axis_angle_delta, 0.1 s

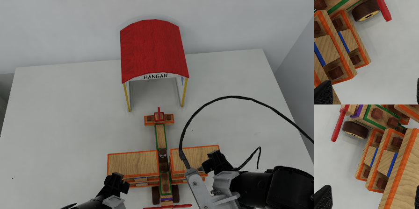R 145 -100 203, 30 28 -91, 87 32 38, 74. L 136 116 171, 33 -22 -92, -82 42 -39, 74. Camera 31 36 772, 50 -6 -86, -11 -99 0

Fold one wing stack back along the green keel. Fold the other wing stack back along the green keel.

right position: 0.2 -0.5 -0.9; rotation: -0.19 -0.90 0.38 7.9; gripper: 7.5
left position: 0.7 -0.3 -0.4; rotation: 0.03 -0.90 -0.44 6.8; gripper: 7.5
